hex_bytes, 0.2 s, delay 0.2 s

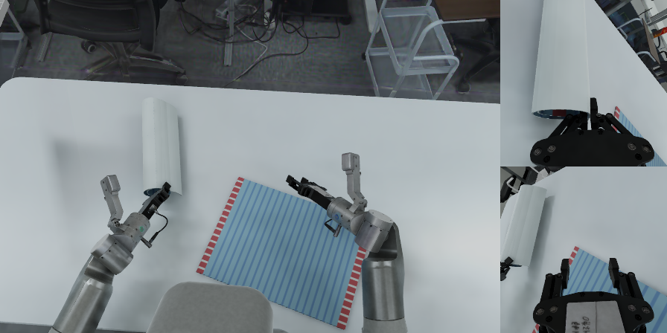R 137 1054 526, -56 43 71, 74 64 21, 49. L -217 1098 529, 32 39 86, 67 -74 8, 3. Camera 1176, 1 88 48, 100 -1 0

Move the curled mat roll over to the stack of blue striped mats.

75976F8A08698198886227758C38D08428767DAFFF
